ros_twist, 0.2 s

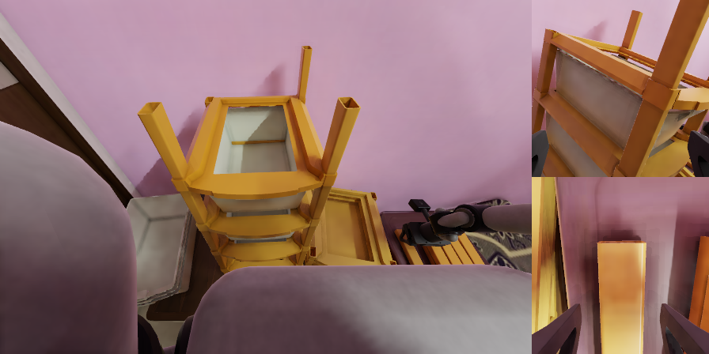R 356 -432 100, 26 -1 -97, -4 -100 0, 52. L 239 333 475, 73 -67 14, -67 -68 29, 90. Base. Camera 64 59 721, 69 1 -72, 0 -100 -1

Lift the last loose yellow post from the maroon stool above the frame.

right_twist: {linear: {x: -0.007, y: 0.001, z: -0.025}, angular: {x: 0.00, y: 0.01, z: 0.00}}
right_gripper: {position: 0.052}
left_twist: {linear: {x: 0.000, y: 0.000, z: 0.000}, angular: {x: 0.00, y: 0.00, z: 0.00}}
left_gripper: {position: 0.090}
cmd_vel: {linear: {x: 0.000, y: 0.000}, angular: {z: 0.00}}
